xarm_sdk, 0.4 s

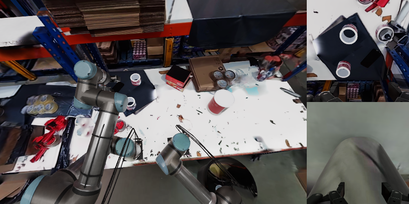R -529 -627 309, 61 -3 -79, 4 100 0, 70. L 372 236 1171, 49 -1 -87, 3 100 1, 87. Camera -146 -6 1815, 47 -2 -88, -9 -100 -2
right.set_servo_cartesian([-528.6, -627.4, 308.7, 179.9, 37.7, 177.4])
right.set_gripper_position(677)
left.set_servo_cartesian([371.9, 235.7, 1171.5, 179.7, 29.2, 178.4])
left.set_gripper_position(849)

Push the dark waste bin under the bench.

right.set_servo_cartesian([-506.3, -627.6, 309.8, 179.9, 40.5, 177.4])
right.set_gripper_position(678)
left.set_gripper_position(850)
